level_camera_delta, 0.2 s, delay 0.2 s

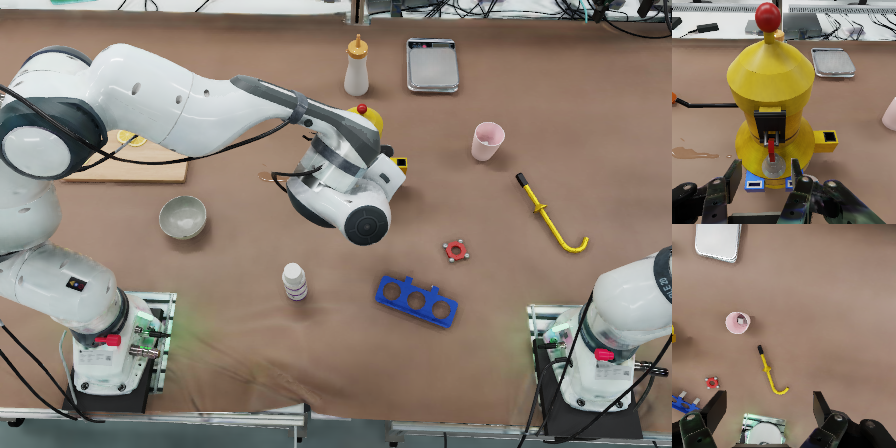R 533 703 776, 1 100 -10, 99 1 17, 84. L 44 959 589, 0 70 72, 100 1 0, 51. Camera 1158, -1 90 44, 100 1 0

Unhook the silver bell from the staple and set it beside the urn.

L505522517498499501499
